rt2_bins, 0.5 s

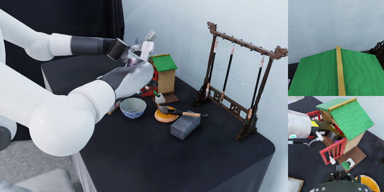R 594 -32 113, 54 58 -61, 74 -68 0, 0. L 700 84 83, 78 -8 -62, -11 -99 -1, 56. Camera 178 -813 621, 38 75 -54, 90 -45 0

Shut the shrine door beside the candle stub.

0 128 128 128 128 128 128 255 128 128 128 128 128 128 10
